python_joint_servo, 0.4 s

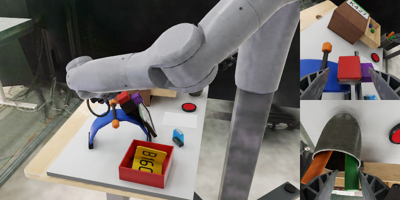R joints -71 -3 -14 -109 -106 33 30, 196 -394 129, 66 -5 -75, 0 100 -6, 31. L joints 43 -57 -24 -57 -44 29 -60, 438 47 209, -5 -79 -61, -80 -33 50, 62. Camera 131 865 680, 20 -85 -49, -97 -23 0
right.servo_j([-1.235, -0.058, -0.242, -1.896, -1.854, 0.573, 0.527])
right.gripper.move(0.031)
left.servo_j([0.757, -0.997, -0.416, -1.001, -0.766, 0.501, -1.040])
left.gripper.move(0.062)

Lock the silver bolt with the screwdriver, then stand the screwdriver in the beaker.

right.servo_j([-1.255, 0.020, -0.262, -1.980, -1.900, 0.597, 0.548])
right.gripper.move(0.032)
